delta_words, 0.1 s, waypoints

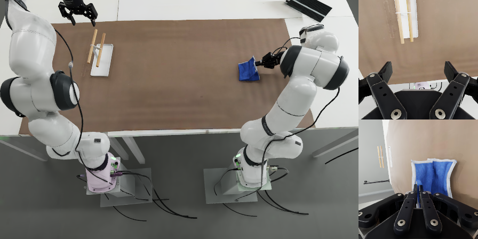R 446 1085 827, -90 43 6, 43 90 -2, 7. L -430 790 818, 1 100 -5, 100 -2 -8, 89. Camera 1167, 0 91 40, 100 0 0

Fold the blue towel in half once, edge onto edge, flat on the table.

R right 8 down 10 near 1 tipleft 5 close 6
